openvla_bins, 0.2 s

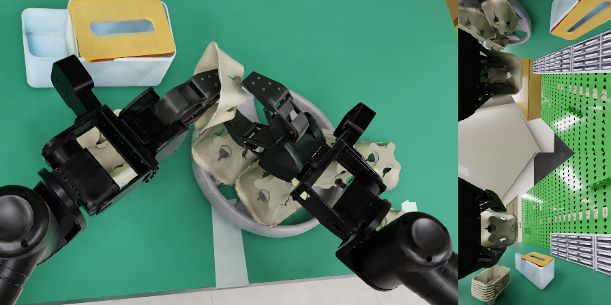R 9 -79 775, -73 -68 4, -33 41 85, 79. L -22 -86 766, 67 -52 52, 34 -41 -85, 32. Camera 887, 33 -41 -85

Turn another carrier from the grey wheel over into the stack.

148 131 136 128 131 127 208 111 133 125 130 118 145 107
